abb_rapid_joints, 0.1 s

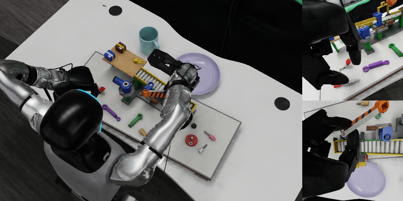R joints -105 -25 128 42 73 21 30, 343 -34 203, -61 30 -73, 79 31 -53, 7, tips -8 78 128, -6 95 127, -48 45 62. L joints -65 98 -109 -24 11 -5 25, 206 203 140, -1 3 -100, -64 77 3, 28, tips 5 -70 131, 6 -103 130, -40 -46 63. Camera -286 -384 1383, 42 27 -86, 55 -84 0
T_ROB_R: MoveAbsJ [-105.1,-24.5,127.5,42.4,73.0,21.3,29.9], vmax, fine, tool0;
T_ROB_R: g_MoveTo 7.3;
T_ROB_R: Set_thumb [-8.0,77.9,128.0];
T_ROB_R: Set_index [-5.8,95.3,126.5];
T_ROB_R: Set_middle [-47.7,45.3,62.5];
T_ROB_L: MoveAbsJ [-65.0,98.2,-108.7,-24.1,11.2,-4.8,24.9], vmax, fine, tool0;
T_ROB_L: g_MoveTo 28.4;
T_ROB_L: Set_thumb [5.2,-70.0,131.2];
T_ROB_L: Set_index [6.2,-102.7,130.1];
T_ROB_L: Set_middle [-40.0,-46.1,63.0];

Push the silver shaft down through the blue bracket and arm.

T_ROB_R: g_MoveTo 0.0;
T_ROB_L: MoveAbsJ [-59.2,93.3,-110.5,-15.6,1.9,-6.2,32.0], vmax, fine, tool0;
T_ROB_L: g_MoveTo 26.4;
T_ROB_L: Set_index [6.2,-102.4,130.0];
